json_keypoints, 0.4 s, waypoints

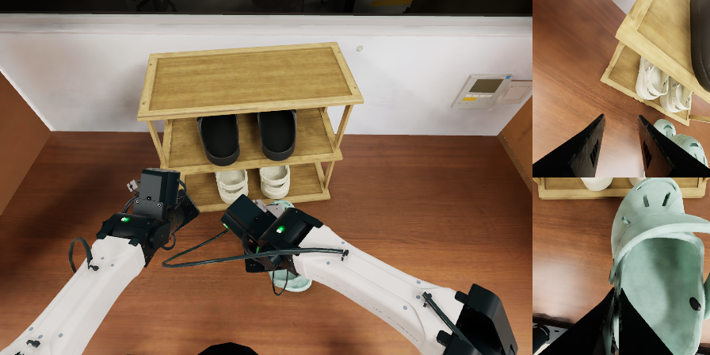R 245 12 155, 31 8 -95, 14 -99 -3, 5. L 348 217 172, 64 5 -76, 47 -81 35, 42. Camera -11 9 786, 59 1 -80, 2 -100 0
{"right": {"points": [207.1, 2.9, 268.3, 242.8, 24.4, 155.1, 246.3, -0.4, 154.2]}, "left": {"points": [271.0, 211.4, 263.2, 363.1, 192.3, 182.5, 333.6, 242.6, 160.8]}}

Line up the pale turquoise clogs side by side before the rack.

{"right": {"points": [181.3, 96.4, 173.1, 241.7, 115.0, 70.6, 244.7, 95.2, 70.8]}, "left": {"points": [275.7, 246.9, 274.8, 372.2, 222.5, 200.9, 344.9, 272.4, 175.1]}}
